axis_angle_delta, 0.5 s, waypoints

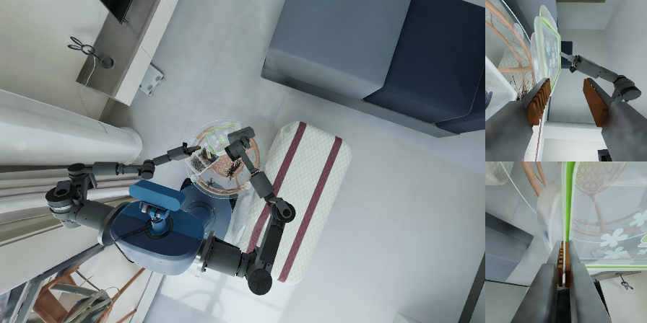R 550 -124 172, 30 23 -93, -63 78 -1, 1. L 385 68 196, 61 -79 -3, 5 -1 100, 34. Camera 359 -211 1168, 3 1 -100, 32 -95 0

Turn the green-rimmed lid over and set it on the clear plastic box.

right position: -0.1 0.1 0.4; rotation: 0.03 0.04 1.00 0.6; gripper: 0.0
left position: 0.1 -0.1 0.1; rotation: -0.22 -0.55 0.80 2.1; gripper: 3.5
